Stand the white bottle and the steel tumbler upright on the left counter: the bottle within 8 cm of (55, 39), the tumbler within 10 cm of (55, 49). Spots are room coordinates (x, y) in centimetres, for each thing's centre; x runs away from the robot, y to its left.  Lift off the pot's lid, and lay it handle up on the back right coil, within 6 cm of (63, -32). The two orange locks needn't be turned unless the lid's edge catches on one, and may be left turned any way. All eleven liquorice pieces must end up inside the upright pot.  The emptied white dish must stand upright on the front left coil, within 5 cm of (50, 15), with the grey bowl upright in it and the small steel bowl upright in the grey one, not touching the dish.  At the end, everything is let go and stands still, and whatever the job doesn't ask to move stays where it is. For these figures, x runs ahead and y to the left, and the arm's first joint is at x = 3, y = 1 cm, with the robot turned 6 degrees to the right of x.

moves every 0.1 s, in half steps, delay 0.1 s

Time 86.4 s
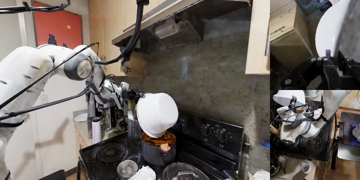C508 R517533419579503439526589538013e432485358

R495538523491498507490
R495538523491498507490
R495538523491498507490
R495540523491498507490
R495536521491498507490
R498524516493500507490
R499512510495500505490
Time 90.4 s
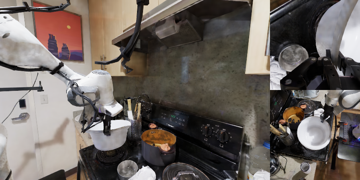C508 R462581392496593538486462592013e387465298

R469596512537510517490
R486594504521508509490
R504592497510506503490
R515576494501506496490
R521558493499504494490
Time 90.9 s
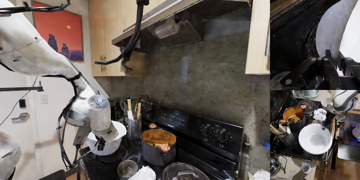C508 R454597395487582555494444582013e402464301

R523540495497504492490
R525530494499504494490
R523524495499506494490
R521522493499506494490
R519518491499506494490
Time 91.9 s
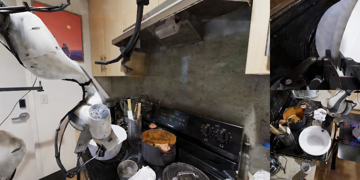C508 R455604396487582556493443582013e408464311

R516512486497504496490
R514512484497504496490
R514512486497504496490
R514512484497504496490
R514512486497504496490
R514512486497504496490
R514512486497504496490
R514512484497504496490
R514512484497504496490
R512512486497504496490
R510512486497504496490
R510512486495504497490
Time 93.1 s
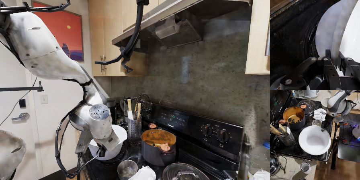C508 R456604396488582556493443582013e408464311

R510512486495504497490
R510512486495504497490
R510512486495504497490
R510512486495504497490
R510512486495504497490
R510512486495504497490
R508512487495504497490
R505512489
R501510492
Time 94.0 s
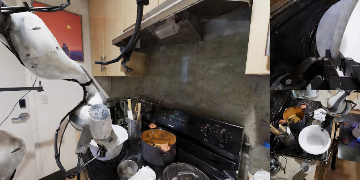C508 R457605395489582556494443582013e408464312

R499508494
R499508494
R497508494
R497508494
R497506494
R497506496
R497506496
R497506496
R497506496
R497506496
R497506496
R497506496
R495506497
R496504499
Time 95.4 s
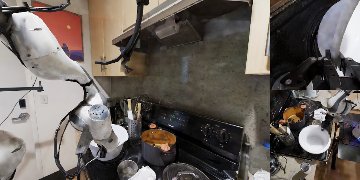C508 R458605394490583555494444583013e408464312

R496504499
R494502499
R494502499
R494502499500500502534
R494502501500500502534
R494502501500500502533
R494498503502500502524
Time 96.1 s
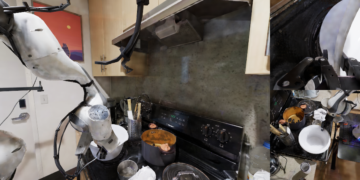C508 R458606393491584554494445584026e409464313

R495492507504498501516
R495488509504498501508
R495486511
R495486511
R495486511
R495486511
R495486511
R495486511
R495486511
R497466494
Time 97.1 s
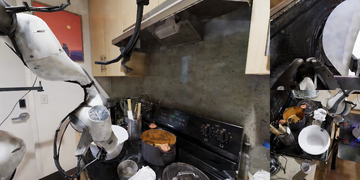C508 R458607393491584553494446584047e409464313

R499446480
R512428468500502502500
R517416463496504503500
R529414462488506502500
R539420458482506499500
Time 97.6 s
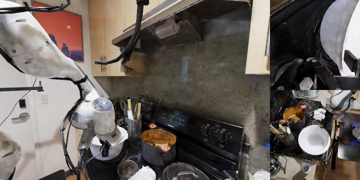C508 R462599390491586551491449585047e404464305

R568446438469506496495
R596468422457506496495
R615496399453508496493
R625520385451508497500
R626538375453506498500
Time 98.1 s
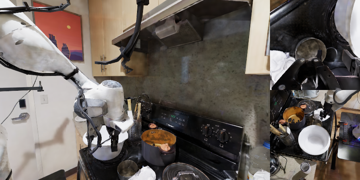C508 R477589378497594533489467594040e397464303

R623548372454506500500
R625546371456506500500
R628542373458506500500
R628536375460506502500
R628530375462506501500
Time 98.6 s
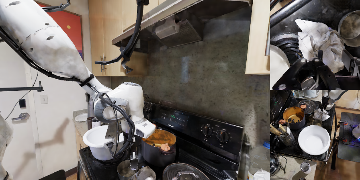C508 R500595354501600508490492599039e408464313

R614524391468506500500
R598520407474506500500
R564514440482506503500
R535508465486506504500
R516502482490504503500
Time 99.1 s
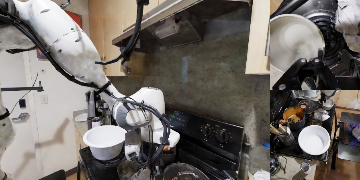C508 R518599338503600493491507599039e420466319

R506498487492504503500
R502498488494504503500
R500498488496506503500
R500498488496504503500
R500498488496504503500
R500498488496504503500
R500498488496504503500
R501498490496504503500
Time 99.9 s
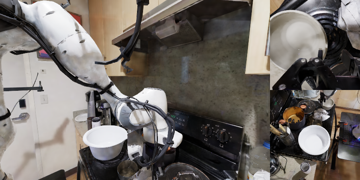C508 R519600337502600492490509599039e422467320

R501498490496504501500
R503500492
R501500492
R501500494
R501500494
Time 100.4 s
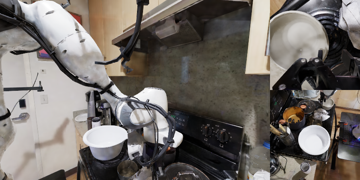C508 R519599336502600491491509599039e422467320

R501500494
R501500494
R501500494
R499500496
hold
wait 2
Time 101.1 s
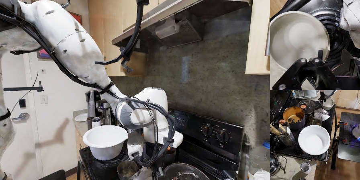C508 R519599336502599490492510599039e423467320

R502522500
R502544500
R504566499
R506582499
R506584499
R504578499
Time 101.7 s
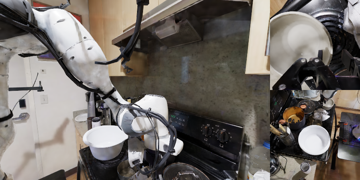C508 R519607335501599488492512599039e427469322

R502554502504502497462
R501530506506502497462
R501512508506502497464
R503502510508502497473
R503498510508502497482
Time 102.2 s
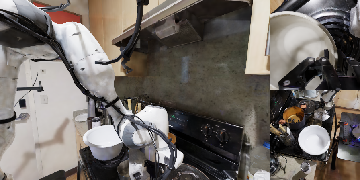C508 R519615334500599487492513599014e433472326

R503498510506500497491
R503500510506500497493
R501500510506500497493
R503500510506500497493
R501500510506500497493
R501500510506500497493
R501500510506500497493
R501500510506500497493
R501488510506500497493
R501476510506500497493
R501450508506498497493
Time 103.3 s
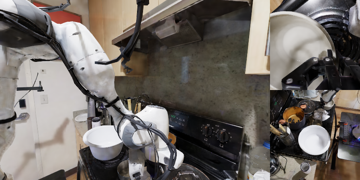C508 R519615334500599488493512599008e432472325

R501424508
R499394506
R495374505
R494396501
R492428499
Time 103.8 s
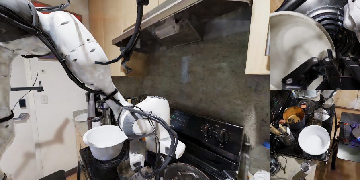C508 R520605335501599490495510599008e428469323

R492458497
R491478495498494500493
R491484495496494501493
R491486495496494501493
R491486495
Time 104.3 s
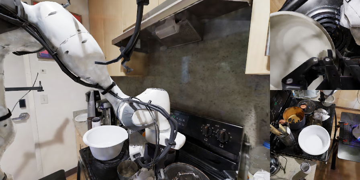C508 R520600335502600491495509599008e423467320

R492484497
R492484497
R492484497
R492484497
R492484497
R494484499
R494486499
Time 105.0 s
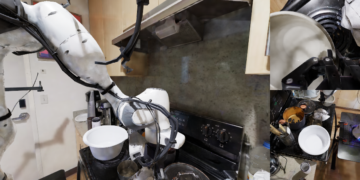C508 R520599335501599489493511599008e423467320

R496490499
R495494497
R495496497
R495498497
R497498496
R497498496
R497496496
R497496496
R497496496
R497496496
R497496496
R498498498
hold
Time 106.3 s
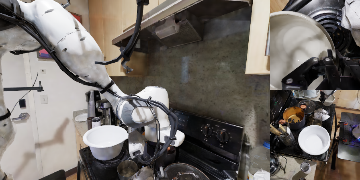C508 R520598335502599489492511599008e422467319

hold
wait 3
R475488526
R453476553
R422460592
R400446619
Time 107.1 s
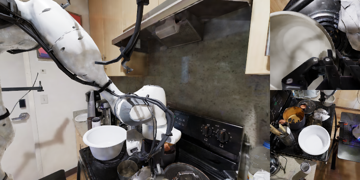C508 R516597338501599489491511599008e419466319

R388440635504502499493
R382438638
R386440635
R388444637502506500493
R393450642504506499493
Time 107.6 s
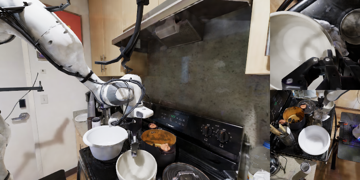C508 R497586364502599489490511599008e407464315

R395454646504506501493
R400458651504506501493
R405460657503506504493
R414462666503506504493
R421466673503506506493
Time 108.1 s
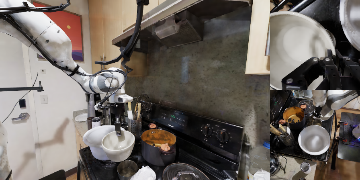C508 R477577390504600491490509599008e401463315

R429478682501506506493
R433490687501506508493
R434514691501506508493
R432534691501506510493
R434584661499506510493
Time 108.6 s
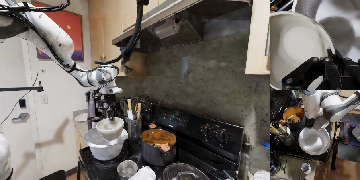C508 R462571420506600494490507599008e404464325

R437624630499506510493
R457660579501506508493
R477678538501504506493
R492660517501504504493
R499638508
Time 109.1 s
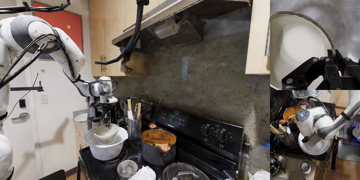C508 R452593436503600493491507599008e412470342

R501596510503504504493
R502564512504504501493
R500542512504504501493
R500532512
R497528510
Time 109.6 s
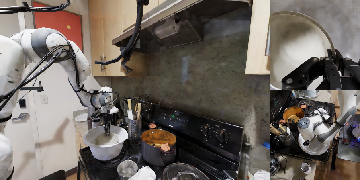C508 R452607436502600493490507599008e417474349

R497530508
R497530508
R497530508
R497526508
R497524508
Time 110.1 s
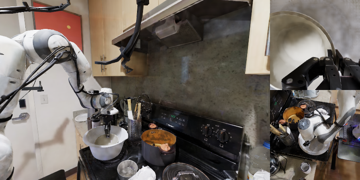C508 R452609436502600493490507599008e418474350

R497520508
R499518508
R499518508
R497518508
R497518508
R497518508
R497518508
R497518508
R497516506
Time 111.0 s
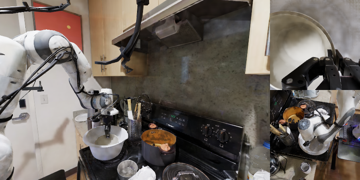C508 R452610436502600494491507599008e418475350

R497512505
R499508504
R499508504
R499508504
R499508504
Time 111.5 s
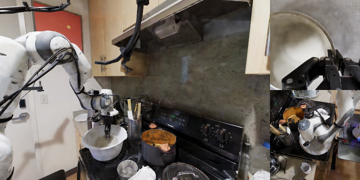C508 R452611436502600494492506599008e418475351

R499508504
R499508504
R499506504
R499506504
R499504504
R499504504
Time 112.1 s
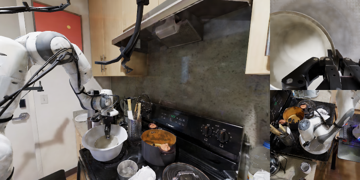C508 R452612436502600494492506599008e418475351

R499504504
R499504504
R499504504
R499504504
R499504504
R498504502
R498504502
R498502502
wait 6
R498502498500500500515
R499502494500500500515
R499470494500500500514
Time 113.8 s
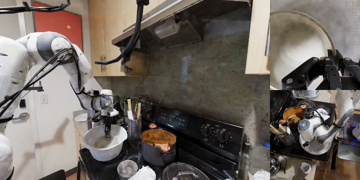C508 R452612437502600494492506600012e418475351

R499438490498502500506
R506392485
R511354476
R556370442496510501500
R598402409496518503500
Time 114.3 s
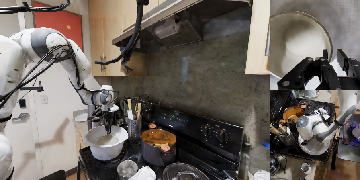C508 R454602439502600496495504600022e417473348

R630434379494522503500
R645454365495524505500
R636456358495524505505
R624450359497524505505
R606476362497526505505
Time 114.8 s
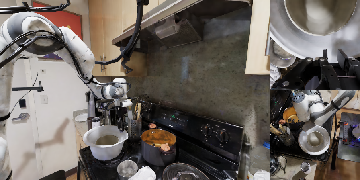C508 R481591421502600495513505599025e418470339

R594504364497530506500
R552564382497528506500
R519614402497524506500
R489630437499516504500
R472628461499512504500
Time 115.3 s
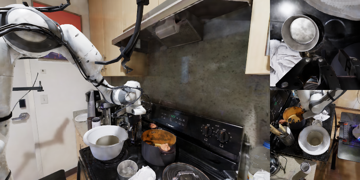C508 R498599400500600494532506595028e423470336

R475580477498508502500
R482534486
R488500490
R491486491
R491482491
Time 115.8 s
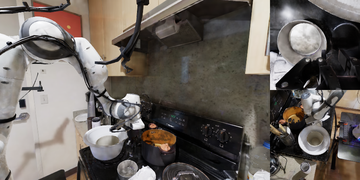C508 R496614397499600493535507593028e428474341

R491484491
R489484491
R488484490
R488484490
R488484490
R488484490
R488484490
R488484490
R488486490
R490490489
R493494491
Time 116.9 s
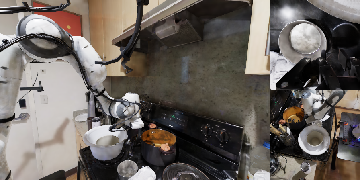C508 R495612397499600493536506593028e427473340

R495498495
R497502496
hold
hold
hold
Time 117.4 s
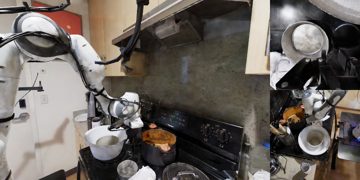C508 R495612396499600493536507593028e426473339

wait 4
R502502502
R504522501
R506542501
R506564499
R508578501
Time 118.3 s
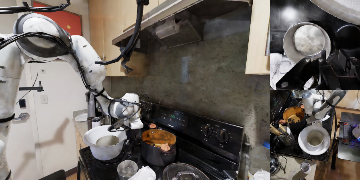C508 R494614395498600492536508593028e427473340

R508582503
R508578503
R509554505504500497473
R509532507504500497473
R509516509504500497475
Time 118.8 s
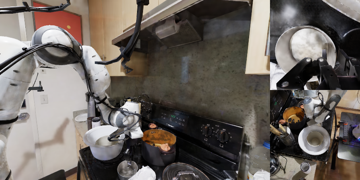C508 R493626394497600491536509593021e432478345

R512506510504498497484
R512506510504498497493
R511506509504498497495
R509506509504498497495
R509506509504498497495
R509506509
R509506509
R509506509
R509506509
R507494509
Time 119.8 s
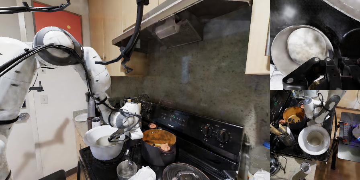C508 R494626395497600492537509593005e433478345

R503484510
R497458508
R493434509
R489406506
R484386500
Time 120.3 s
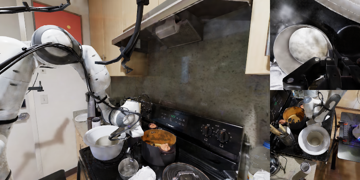C508 R496622397499600494536506593004e431477344

R481406497
R481434493
R480464489
R480484487
R480492487497500505497
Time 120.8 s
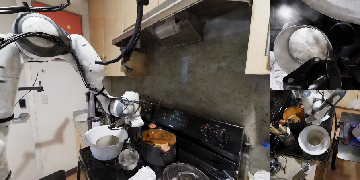C508 R496610398500600495536505593004e426473339

R482492486
R482492486
R482490486
R482490486
R484490488
R484490488
R484490488
R484490488
R484490488
R484490488
R487490492
R491490493
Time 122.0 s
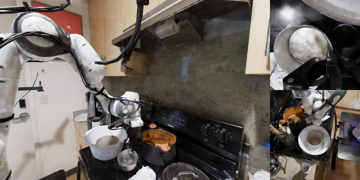C508 R495610397499600494537506593004e426472339

R493494495
R494494497
R494496497
R495496497
R495496497
R495496497
R495496497
R495496497
R496496499
R498496498
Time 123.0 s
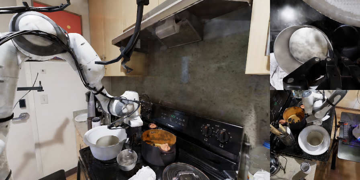C508 R494610397498600494537507593004e425472338

hold
hold
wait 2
R498468498
R498434498
R494384503
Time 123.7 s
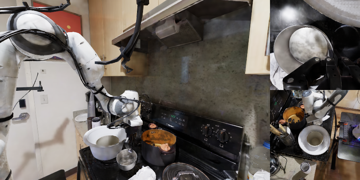C508 R493608396498600493536507593004e424471337

R489344510
R476326532504500497497
R463324550506500497497
R439358583506502497497
R422392608503504495497
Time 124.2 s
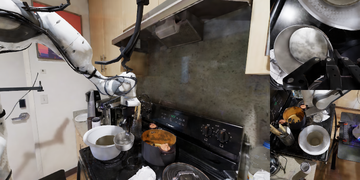C508 R488581400498600495534505594004e413466327

R411444632501506496497
R407482644502506498497
R408534638502508498497
R413572627502508500497
R431622597502508498497
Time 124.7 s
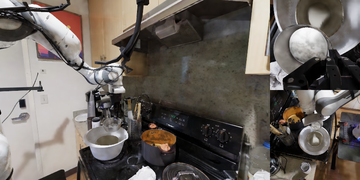C508 R468570422500600498533502595004e408465328

R447656568504508497497
R471674538504510497497
R488676516502508498497
R503650510501508496497
R512626510501506496497
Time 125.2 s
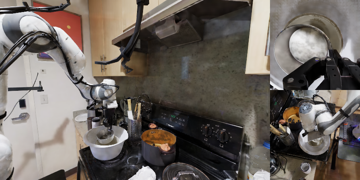C508 R456597430499600499534501594004e413469339

R516588514501506494497
R516562516501506494497
R516542514501506494497
R516532512501506494497
R514528512501504494497
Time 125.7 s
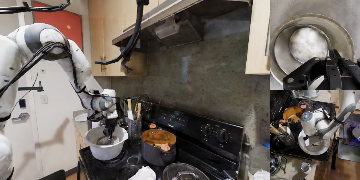C508 R456610430498600499534502594004e417473346

R514528512501504494497
R514530512501504496497
R512530510501506496497
R512526510501506496497
R512522510501504496497
